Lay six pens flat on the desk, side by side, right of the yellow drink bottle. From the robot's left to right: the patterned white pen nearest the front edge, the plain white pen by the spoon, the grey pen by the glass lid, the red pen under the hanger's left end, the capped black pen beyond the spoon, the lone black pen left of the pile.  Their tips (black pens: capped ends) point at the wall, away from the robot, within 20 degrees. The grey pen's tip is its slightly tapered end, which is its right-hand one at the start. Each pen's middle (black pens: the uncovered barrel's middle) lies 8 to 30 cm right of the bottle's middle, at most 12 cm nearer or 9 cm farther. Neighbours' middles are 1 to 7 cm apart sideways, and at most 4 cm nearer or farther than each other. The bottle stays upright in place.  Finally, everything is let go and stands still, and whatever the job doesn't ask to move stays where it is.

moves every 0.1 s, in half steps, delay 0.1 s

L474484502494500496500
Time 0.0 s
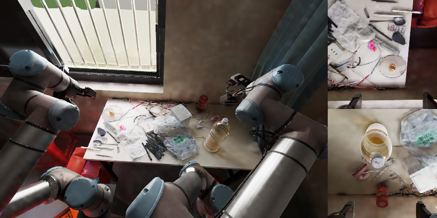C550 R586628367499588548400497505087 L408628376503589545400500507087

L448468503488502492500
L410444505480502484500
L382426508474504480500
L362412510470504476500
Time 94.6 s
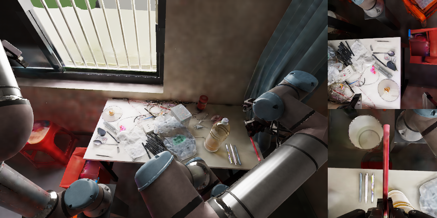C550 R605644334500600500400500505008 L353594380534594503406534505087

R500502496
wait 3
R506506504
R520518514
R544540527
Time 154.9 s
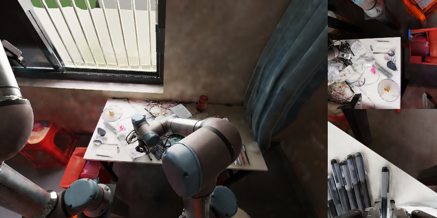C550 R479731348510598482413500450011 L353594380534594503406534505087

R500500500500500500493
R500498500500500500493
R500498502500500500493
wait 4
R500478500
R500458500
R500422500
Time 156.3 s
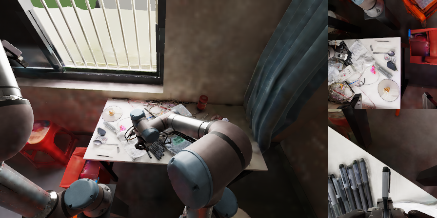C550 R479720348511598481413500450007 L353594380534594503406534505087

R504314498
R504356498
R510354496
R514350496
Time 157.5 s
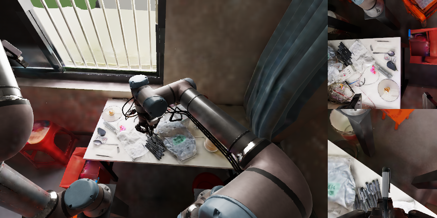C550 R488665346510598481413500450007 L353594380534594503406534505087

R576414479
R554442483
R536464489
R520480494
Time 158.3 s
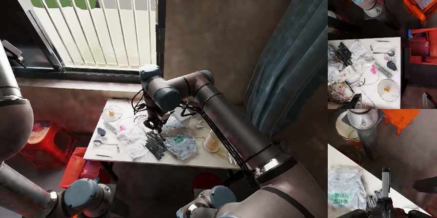C550 R498653343510598481413500450007 L353594380534594503406534505087

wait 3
R502500502502504500493
R514498508502512500493
R532496517502524500493
R554492527504540500493
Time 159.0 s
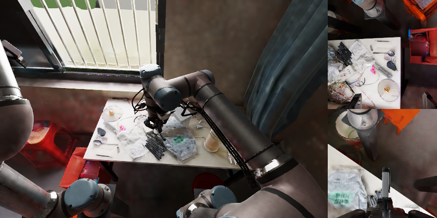C550 R499652343510598482412500452007 L353594380534594503406534505087

R579490535504558500493
R603484540506576498493
R625482544506592498493
R645478544506608498493
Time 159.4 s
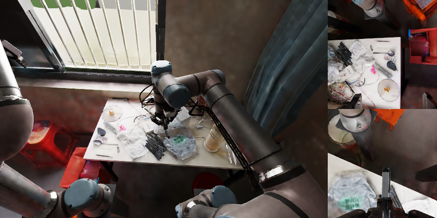C550 R508651347506598482404501472007 L353594380534594503406534505087

R663478539506620498493
R679476531506634498493
R688478521506644498493
R696478509506654498493
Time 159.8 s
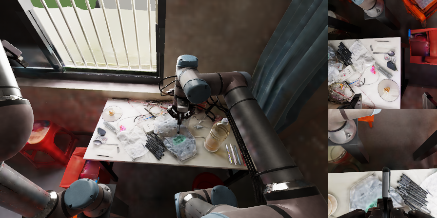C550 R527647353499599484402502520007 L353594380534594503406534505087

R698480495506660498493
R698482481506668498493
R694484469506672500493
R687486455506674500493
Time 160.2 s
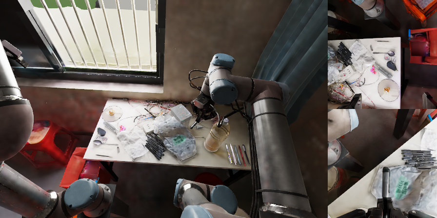C550 R551645353491599490435502576007 L353594380534594503406534505087

R679488445504676502493
R667492435504674504493
R655496427504674504493
R641498424504670506493
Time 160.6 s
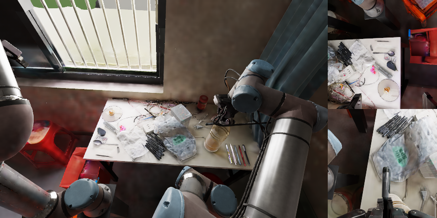C550 R573643347488599501503499600007 L353594380534594503406534505087

R627502422504664506493
R613504422506658506493
R599506422506650506493
R587508427506640506493
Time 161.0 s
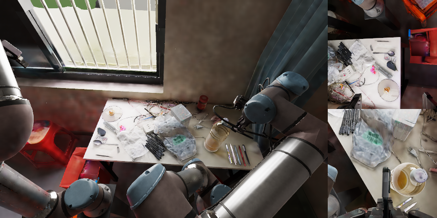C550 R589642338490599511566498575007 L353594380534594503406534505087

R575508431506628506493
R565510439506614506493
R555510447506600506493
R543510455506584504493
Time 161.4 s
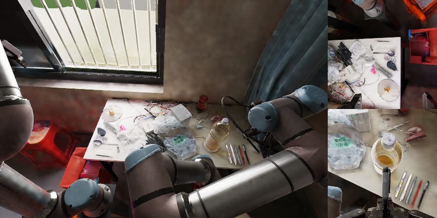C550 R599643330496598518596499530007 L353594380534594503406534505087

R533508463506568504493
R524506474504548502493
R514506484502530502493
R508504492502518502493
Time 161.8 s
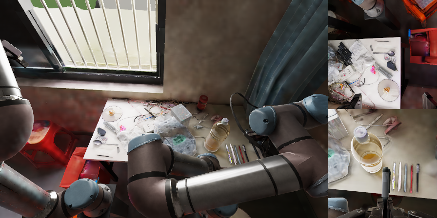C550 R603643325501598520600499500007 L353594380534594503406534505087

R504504496500510502493
hold
hold
hold
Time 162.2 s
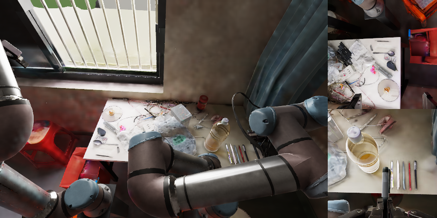C550 R604643324502598521600500494007 L353594380534594503406534505087

hold
hold
hold
hold
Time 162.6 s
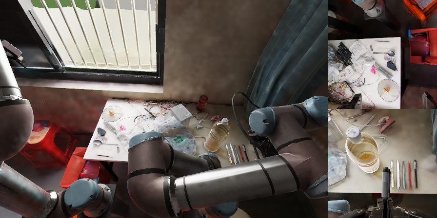C550 R604644324501598520600500493007 L353594380534594503406534505087

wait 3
R506502502
R522508504
R548520509
R578536515
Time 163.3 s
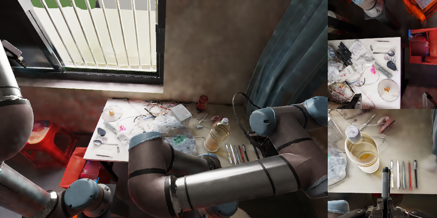C550 R605644324501598520600500494007 L353594380534594503406534505087

R608556522
R634580530
R653604538
R665628545
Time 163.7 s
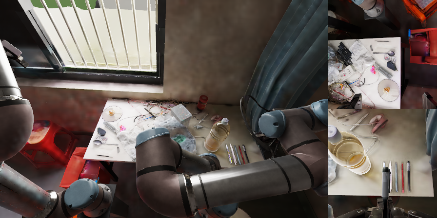C550 R617650327501598520600500494007 L353594380534594503406534505087

R667650551
R661672557
R649692560
R631706562
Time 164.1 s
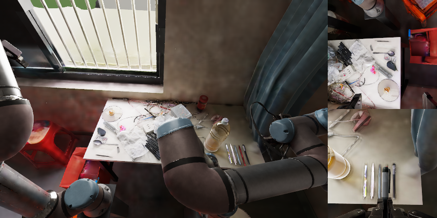C550 R637667333501598520600500494007 L353594380534594503406534505087

R609714560
R587718559
R563714555
R543704549
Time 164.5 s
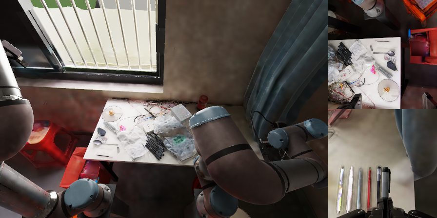C550 R652692340501598520600500494007 L353594380534594503406534505087

R525688542
R509668536
R498644528
R494616522
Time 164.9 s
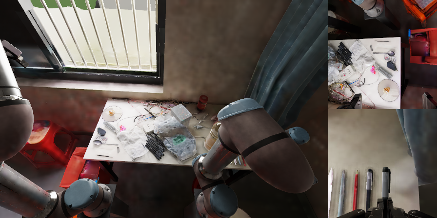C550 R656715346501598520600500494007 L353594380534594503406534505087

R492584514
R494552508
R496530504
R498514502
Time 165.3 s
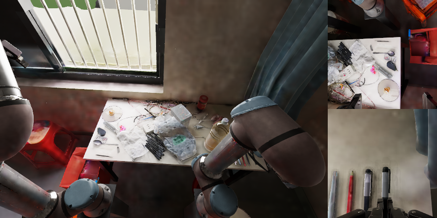C550 R655727348501598520600500494007 L353594380534594503406534505087

R500506502
hold
hold
hold
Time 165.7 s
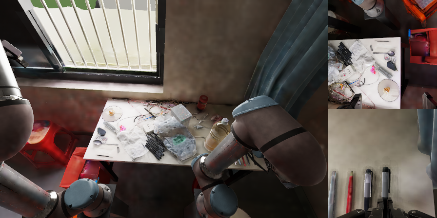C550 R655728348501598520600500494007 L353594380534594503406534505087

hold
R502510500
R502518500
R500520500
R500520500
R498514498500500500514
R498508498500500500507
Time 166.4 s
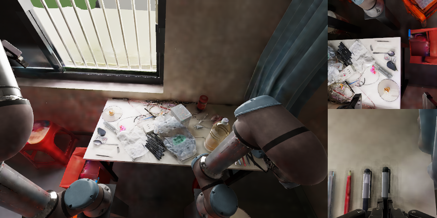C550 R655730348501598520600500493007 L353594380534594503406534505087

R498504498500500500507
R498502498500500500507
R500502500
hold
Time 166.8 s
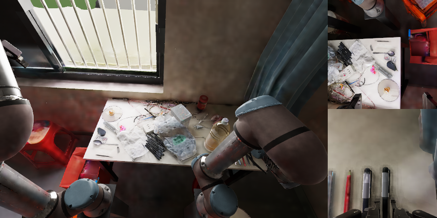C550 R655731348501598520600500493015 L353594380534594503406534505087

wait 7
R500480498
R500460498496500500500
R498428496492500500500
R498402494488500500500
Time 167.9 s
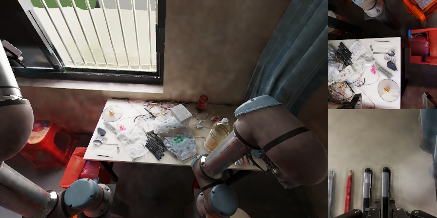C550 R655729348501598520600500493014 L353594380534594503406534505087

R492374488484500500540
R488352484480500500540
R480340472478500500540
R471334462478500500540
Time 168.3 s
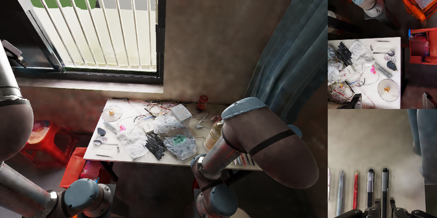C550 R654716347501599514600500493020 L353594380534594503406534505087

R465346451480500502533
R459362443480500502519
R459390443484500502506
R461412445486498500506
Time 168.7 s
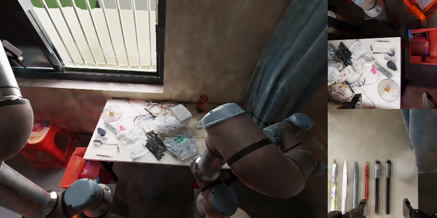C550 R651698341500600505600500493056 L353594380534594503406534505087

R471442458490498500500
R482464472
R490480484
R494490492
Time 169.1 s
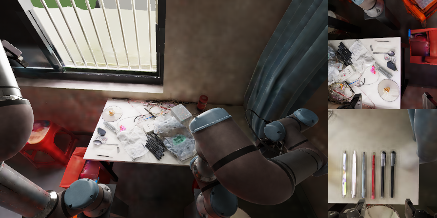C550 R647690336500600500600500494060 L353594380534594503406534505087

R498494496
R498496498
hold
hold
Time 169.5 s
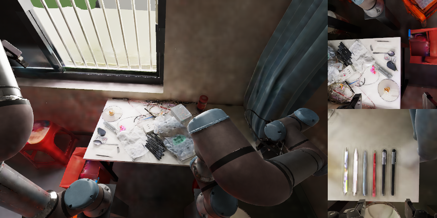C550 R647689335500600500600500494060 L353594380534594503406534505087

hold
hold
hold
hold
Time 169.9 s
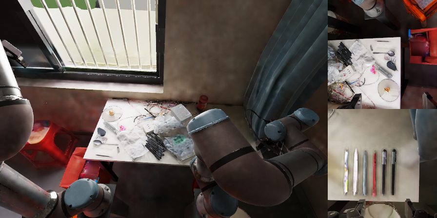C550 R646689335500600500600500494060 L353594380534594503406534505087

hold
hold
hold
hold
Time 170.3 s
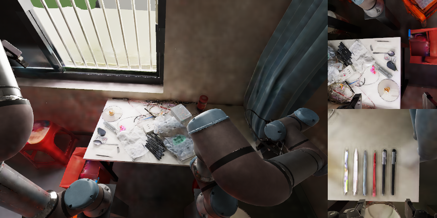C550 R646689335500600500600500494060 L353594380534594503406534505087

hold
hold
hold
hold
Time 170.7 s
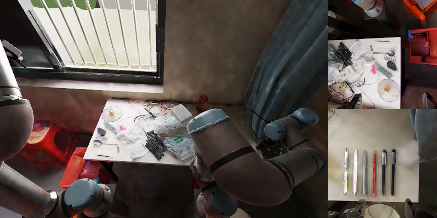C550 R647689335500600500600500494060 L353594380534594503406534505087

done
